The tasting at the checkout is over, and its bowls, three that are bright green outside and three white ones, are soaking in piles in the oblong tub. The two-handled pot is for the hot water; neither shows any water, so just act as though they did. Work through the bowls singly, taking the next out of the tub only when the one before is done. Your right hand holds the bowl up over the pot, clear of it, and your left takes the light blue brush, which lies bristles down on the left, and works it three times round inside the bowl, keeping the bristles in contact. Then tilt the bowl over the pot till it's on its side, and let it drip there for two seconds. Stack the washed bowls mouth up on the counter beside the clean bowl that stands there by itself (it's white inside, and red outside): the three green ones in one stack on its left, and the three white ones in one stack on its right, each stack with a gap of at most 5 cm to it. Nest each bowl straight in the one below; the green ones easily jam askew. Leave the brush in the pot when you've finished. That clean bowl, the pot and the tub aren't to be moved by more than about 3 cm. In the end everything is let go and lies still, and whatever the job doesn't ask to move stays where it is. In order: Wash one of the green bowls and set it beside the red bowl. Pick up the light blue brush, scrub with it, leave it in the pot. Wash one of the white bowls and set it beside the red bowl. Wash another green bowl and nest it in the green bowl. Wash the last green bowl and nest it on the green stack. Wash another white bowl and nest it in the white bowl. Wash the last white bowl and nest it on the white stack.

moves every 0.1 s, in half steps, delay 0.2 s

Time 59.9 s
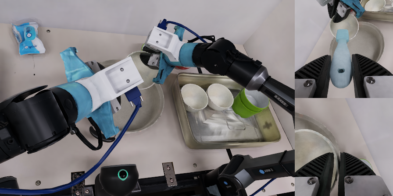C554 R540633376454570555528453584009 L514611329539560570559542431030

R500504500 L527530529
L524526525
L520522522
L517520519
L517522517
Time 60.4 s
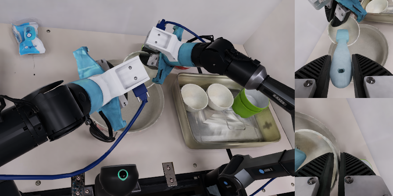C554 R539634376455571554527453584009 L518616335539561569558542430030

L515520515
L515520517
L514518513
L511514508
L509512506
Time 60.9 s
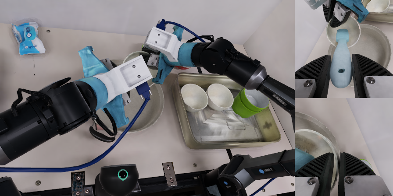C554 R539634376455571554527453584009 L520618338539561569558542430030

L507510503
L507510503
L509512504
L507510503
L504506503
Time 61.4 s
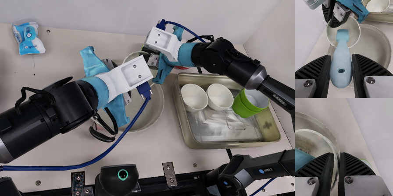C554 R539634376455571554527453584009 L520619338539561569558542430030

hold
hold
hold
hold
L503506519503498507490
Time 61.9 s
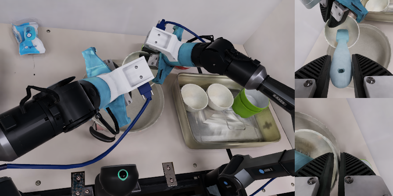C554 R539634376455571554527453584009 L521619338539561568557542429030

L505514540508498512490
L503516529502498509490
L498510510498496502490
R496498497 L501510496493498497490
R496498497 L506510489489498494490
R496498499 L512508492491500492490
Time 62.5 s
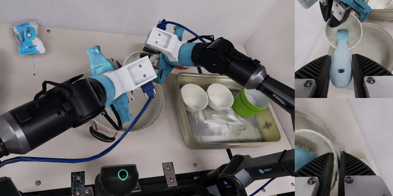C554 R540634377455571555527453584009 L522622342537562569556544430030

R496496499 L519504495494502491490
R496496499 L517498505501502496490
R496496499 L518494512506504499490
R496496499 L507492516509502504490
R496496499 L497490518513502508490
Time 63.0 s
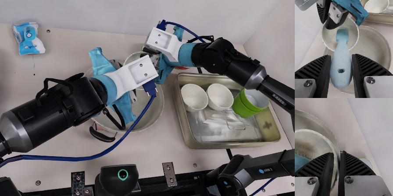C554 R540635377456571554527453584009 L525622342541562567557540428030

R498496500 L485492514510498510490
R498496500 L476494508508496512490
R498496500 L474502499500494510490
R498496500 L471508492495492507490
L474514485489492504490
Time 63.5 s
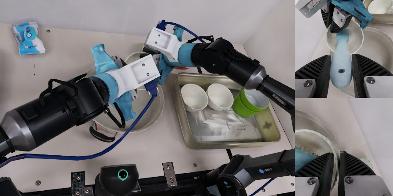C554 R540635377455571554528453584009 L524621344539559570555546430031

L479518480486492501490
L490518480484494497490
R502496502 L500514480485496493490
L506508489489498492490
L511502496495500493490
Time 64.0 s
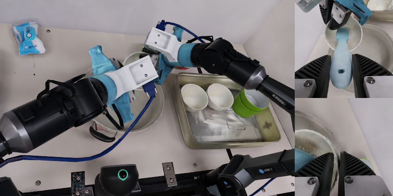C554 R540634376455571554527453584009 L524622342539563568557541429031

L509496508502502498490
L510494514509504504490
L499492516511502508490
L493490517512502510490
L480494508508498510490
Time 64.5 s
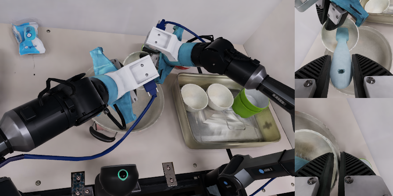C554 R540634377455571554527453584009 L525622343540561568557542429030

L475496503504496511490
L474504495499494508490
L472510489493492507490
L477514483487492502490
L486516479486494497490
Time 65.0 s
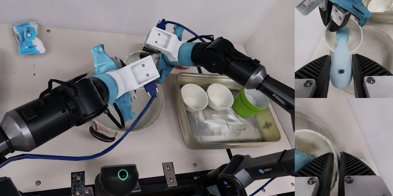C554 R540634377455571555527453584009 L524621343538561570555546430031

L497514481487496493490
L507510487489498492490
L511502496495500493490
L513496505501502496490
L510492512506502501490
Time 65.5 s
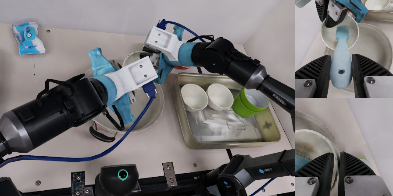C554 R540634377455571554528453584009 L524623341539563567557540429031

L505490517511502504490
L497488516513502507490
L485488514512500510490
L477496504504496509490
L474500497499494508490
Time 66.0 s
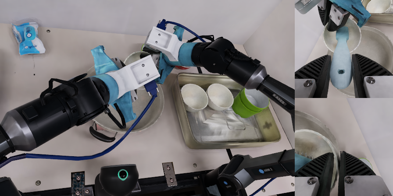C554 R540634377455571555528453584009 L524622343539560569555545430031

L474506489493494505490
L475512483489492504490
L483512483488494500490
L491512482489496496490
L495510485489496496490
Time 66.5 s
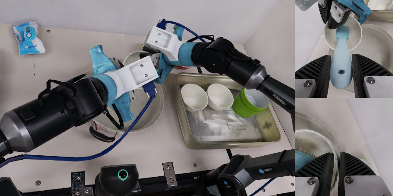C554 R540634377455571555528453584009 L523622342538562569556544430031

L500506488493498497490
L503502494497500495490
L507500497
L507498497
L505498497
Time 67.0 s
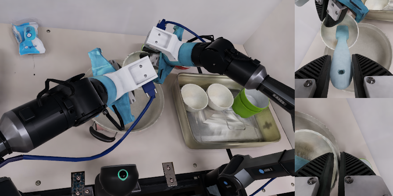C554 R540634377455571554528453584009 L524623341539563567557540428030

L502500498
L502500498
L503500496
L502498498
hold
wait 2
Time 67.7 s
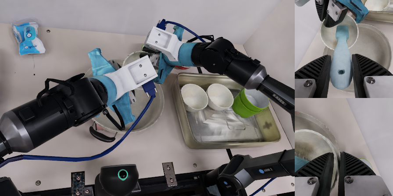C554 R540634377455571554528453584009 L524623341539563567558539429031

L488482479497498504490
L473464458497496507490
L472466462497496507490
L459456460500494508490
L451448456503494507490
L453448459503494507490
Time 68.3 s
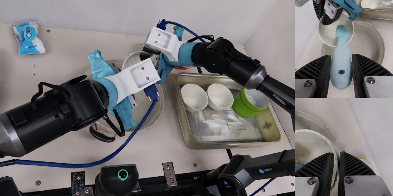C554 R540634377455571554527453584009 L522620335536567565557539428030

R484504501511490504492 L443448459500494500490
R467508500523480506492 L432450459498492498490
R468508498521480506492 L443462469498494498490
R465508493525478507492 L449478492493484493490
R463506491531476508492 L452494515490474490490
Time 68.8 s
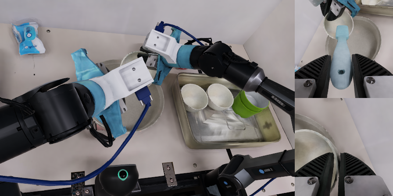C554 R536635377448564557522446581009 L513611326534568565559539429030

R462504487537474509492 L451500532486466487490
R462500485541474510492 L452504540485462485490
R467494480543476512492 L453502544485460483490
R472490476544476512492 L455502546487462481490
R480486474547478511492 L454502548490462480490
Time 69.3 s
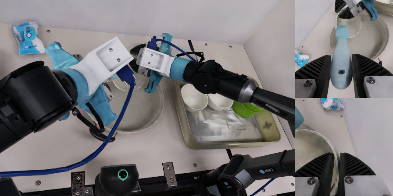C554 R530637374436549559515432572009 L504611331526571565576526441030

R485482471549480511492 L452498548492462478490
R494478468549484511492 L450496550494462478490
R500474467549486511492 L446494549494462478490
R502478476533492508492 L463492534497476485490
R508478479531494508492 L466494528498480487490
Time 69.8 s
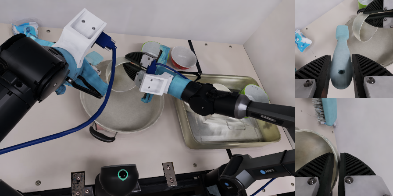C554 R527635368425524561511412547009 L493614341516575564594509466030

R510478478527494507492 L467490524502480488490
R512480478527494507492 L465490526502480488490
R508484479523496506492 L471490523502484490490
R508484479521496506492 L483490515501490494490
R508484479520498504492 L492490509
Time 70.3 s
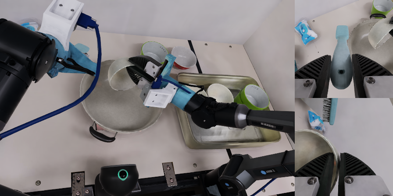C554 R529632365423512562513407534009 L488615345514575565598501478030

R511488484518498503492 L495490505
R511488484518498503492 L495490503
R511488484517498505492 L495490503
R511486484517498505492 L495490503
R509488485514498503492 L495494503
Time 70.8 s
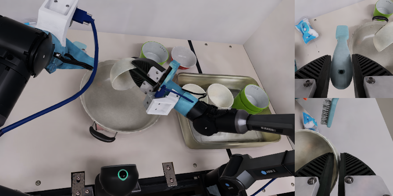C554 R531630362421503562515404524009 L487614346514575565598500479030

R504494489510498502492 L498496502
R501498492
R499498494
R499500494
R499502496
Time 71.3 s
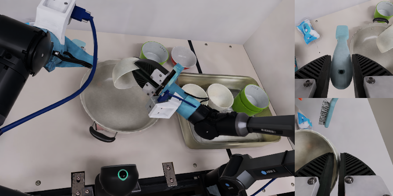C554 R532628361421498562517403518009 L487613346513574566598500480030

R499502496
R498502498
R498504498
R498504498
hold
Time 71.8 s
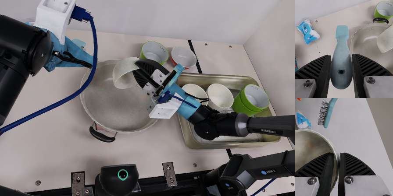C554 R532628361421497562517403517009 L487613346513574566598500480030

hold
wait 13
R502502531487508502492
R505502562475514503492
R505502560475514503492
R513502572470518507492
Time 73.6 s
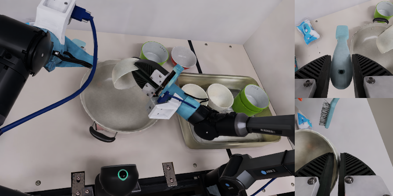C554 R532628364423501563518404523009 L487613346513574566598500480030

R517504581466520508492
R516502566470518507492
R522500569470520507492
R527500574466522508492
R525500564472518507492
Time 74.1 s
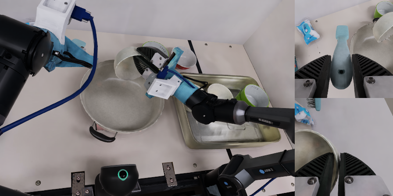C554 R534629376430511570524410537009 L487613346513574566598500480030

R532498567470522511492
R538498570467524512492
R548496580463528515492
R555494584462532517492
R560500581462532517492
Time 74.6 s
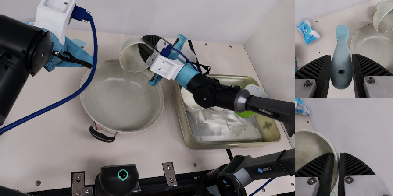C554 R540630389439521577534420549009 L487613346513574566598500480030

R561506577462532517492
R566512573462534519492
R566518571464534518492
R548512548475524514492
R550514546475524516492
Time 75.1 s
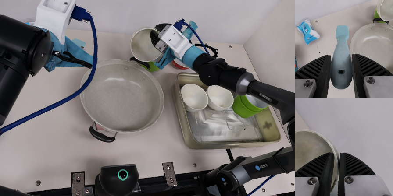C554 R551632404454534582553437557009 L487613346513574566598500480030

R558514550474528518492
R548508539479522514492
R555510541479526514492
R561512544476528518492
R550506536481524513492
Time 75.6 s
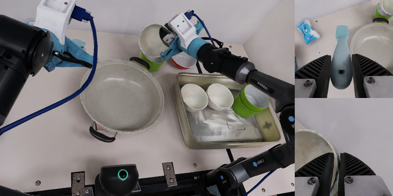C554 R560636412463543582567451556009 L487613346513574566598500480030

R558510535479526516492
R564512537476530520492
R580514541473536523492
R586516543473540523492
R588516539473540523492
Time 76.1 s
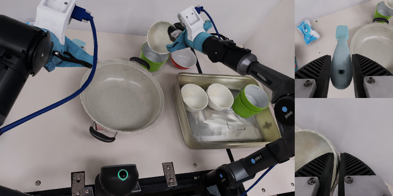C554 R573640421475553581582467547009 L487613346513574566598500480030

R589516535473540523492
R592518530476540522492
R591518525475542524492
R590522521477542524492
R590526517477542524492
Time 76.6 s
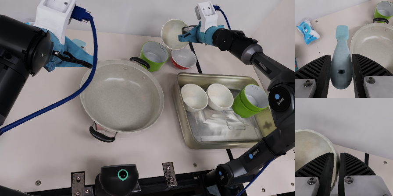C554 R588644427487562577594483529009 L487613346513574566598500480030

R567518511485530515492
R566520506485530515492
R572522507485532517492
R558514505487526514492
R569518503485530515492
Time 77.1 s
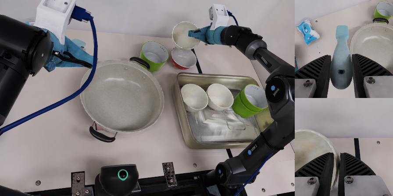C554 R602650430496570571600497509009 L487613346513574566598500480030

R573522500485534517492
R557516499487528516492
R566520496487532516492
R572524495486534518492
R558516495489528514492
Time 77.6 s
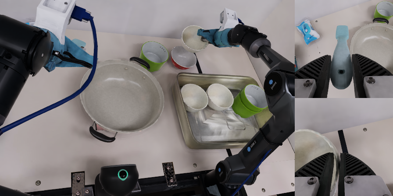C554 R614655430502576565599505491009 L487613346513574566598500480030

R567520492487532516492
R569522489486534518492
R557514490489528514492
R558516486489528514492
R551516487490528512492
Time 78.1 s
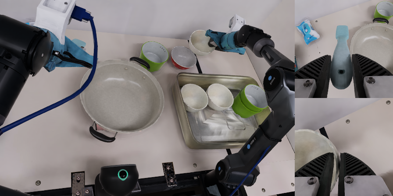C554 R626661430508581559595512470009 L487613346513574566598500480030

R549514487492528513492
R539510487492522511492
R533510488494516509492
R529510489495514507492
R524512490495512505492
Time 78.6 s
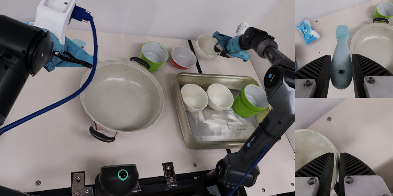C554 R634665429511584553588516456009 L487613346513574566598500480030

R520510492495512505492
R518510491497510506492
R520508493497510506492
R522506492497510504492
R520506493497510504492
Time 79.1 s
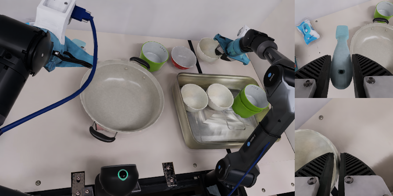C554 R636669428511585551586517452009 L487613346513574566598500480030

R515500495499508504492
R511496496500506502492
R511494496
R509494496
R509494496
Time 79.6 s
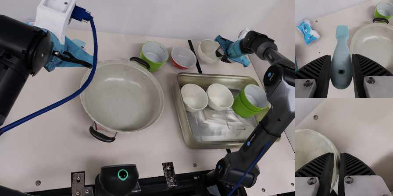C554 R637670427512586550585518450009 L487613346513574566598500480030

R509494496
R507494497
R503496496
R500496498
R498496498
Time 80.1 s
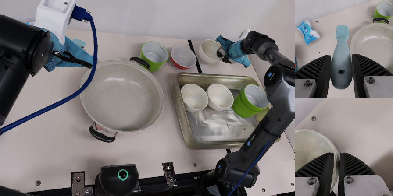C554 R638670427512586550584518448009 L487613346513574566598500480030

R498496498
R500496500
R500496500
hold
hold
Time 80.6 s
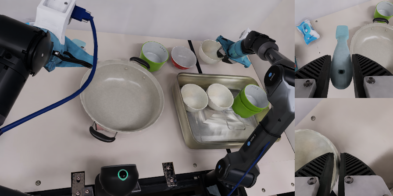C554 R638670427512586550583518448009 L487613346513574566598500480030

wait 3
R502510502496500499492
R504520501
R504526501492500500492
R502534498492500500492
R502534498492500500492
R503532496
R502532498
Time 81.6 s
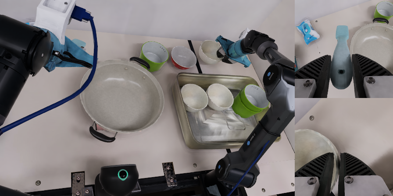C554 R639672427512587547584517448009 L487613346513574566598500480030

R500528498
R500528498
R500522500
R500520500
R500520498498500500522
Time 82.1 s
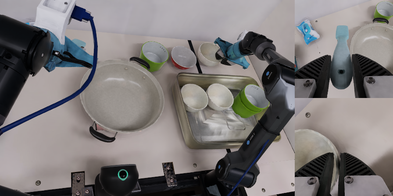C554 R639674427512588547584516448009 L487613346513574566598500480030

R500518498498500500522
R500518498498500500516
R499520496
R498520491
R498518491
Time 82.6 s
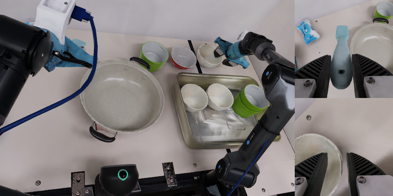C554 R639674428513587548583517447029 L487613346513574566598500480030

R497512493
R498504498
hold
hold
hold
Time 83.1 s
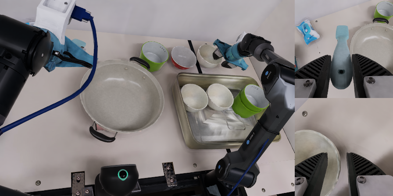C554 R639676427513588546583516447029 L487613346513574566598500480030

R503474496
R507446495
R517416485500502500500
R524388478502504498500
R540400463504512499500
R548422448504516499500
R549448444502518498500
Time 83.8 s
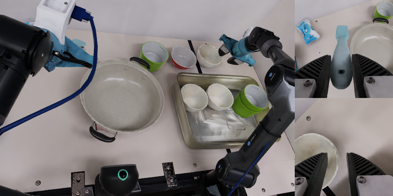C554 R642663424514588546583515446029 L487613346513574566598500480030

R551468432500520498500
R551476426499520496500
R553476423501522496500
R553474423503522494500
R551474422505522495500
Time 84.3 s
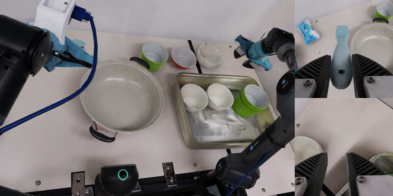C554 R651656411522587544576513436029 L487613346513574566598500480030

R549476424505522495500
R545478421505522495500
R542480418505522493500
R540482418507522493500
R536484417507522493500
